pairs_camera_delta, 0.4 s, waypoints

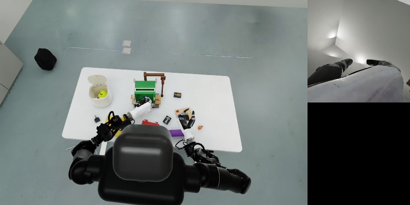R 228 49 1084, 51 -84 17, -75 -33 57, 27, tips -25 135 201, -32 179 214, -39 127 163, -60 130 156, -82 134 150. L -59 -13 1167, 0 -53 85, 100 0 0, 55, tips 27 104 189, 28 193 198, 37 127 148, 58 132 141, 79 136 135. Camera 1099, -1 -47 -88

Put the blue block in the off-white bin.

R: position x=+0 y=+0 z=+0 rotation rx=+0.1 ry=-0.1 rz=+0.0 grip=+4 thumb thumb_x=+0 thumb_y=+0 thumb_z=+0 index index_x=+0 index_y=-1 index_z=+0 ring ring_x=+0 ring_y=+0 ring_z=+0 | L: position x=+2 y=-6 z=+10 rotation rx=+0.1 ry=+0.2 rz=+0.2 grip=-1 thumb thumb_x=+0 thumb_y=+0 thumb_z=+0
